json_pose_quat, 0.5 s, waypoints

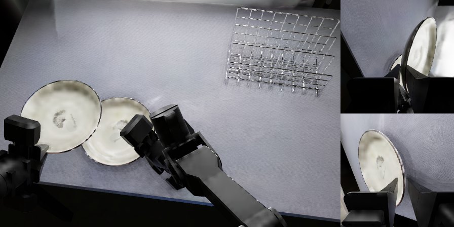R 440 80 23, 37 53 -76, -42 -64 -65, 16. L 397 276 107, 70 -21 -68, 67 -14 73, 5. Camera 152 -2 772, 46 3 -89, 5 -100 -1
{"right": {"position": [0.440, 0.080, 0.023], "rotation": [0.328, -0.898, 0.272, -0.109], "gripper": 0.016}, "left": {"position": [0.397, 0.276, 0.107], "rotation": [0.327, 0.721, 0.568, 0.227], "gripper": 0.005}}

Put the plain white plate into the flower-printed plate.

{"right": {"position": [0.440, 0.077, 0.033], "rotation": [0.346, -0.891, 0.271, -0.114], "gripper": 0.000}, "left": {"position": [0.397, 0.276, 0.108], "rotation": [0.327, 0.721, 0.567, 0.228], "gripper": 0.000}}
